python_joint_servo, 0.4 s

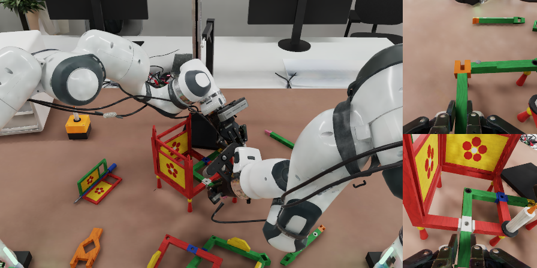R joints 128 42 -46 -152 24 210 20, 247 -48 79, 61 41 -68, 71 -66 23, 18. L joints -43 60 -10 -66 -42 122 114, 400 -147 75, -48 -52 -70, -70 71 -4, 16. Camera -502 0 817, 81 -1 -59, 0 -100 1
right.servo_j([2.239, 0.734, -0.808, -2.647, 0.420, 3.671, 0.357])
right.gripper.move(0.018)
left.servo_j([-0.745, 1.044, -0.177, -1.153, -0.736, 2.123, 1.996])
left.gripper.move(0.016)

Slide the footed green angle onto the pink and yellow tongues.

right.servo_j([2.230, 0.731, -0.803, -2.643, 0.417, 3.671, 0.356])
right.gripper.move(0.000)
left.servo_j([-0.744, 1.051, -0.179, -1.142, -0.735, 2.120, 1.994])
left.gripper.move(0.000)
